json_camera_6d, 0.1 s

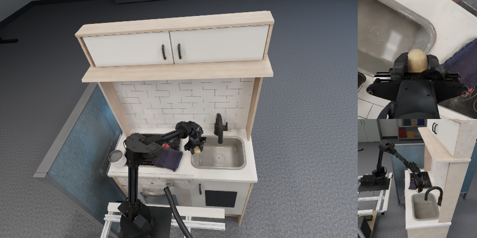R 73 130 911, 12 62 77, -92 37 -16, 30. Camera 829, -12 -67 -73
{"arm": {"position": [0.073, 0.130, 0.911], "rotation": [0.383, 0.691, -0.614, -0.917, 0.367, -0.158], "gripper": 0.030}}

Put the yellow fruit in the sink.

{"arm": {"position": [0.102, 0.146, 0.895], "rotation": [-0.003, 0.794, -0.608, -0.993, 0.068, 0.094], "gripper": 0.020}}
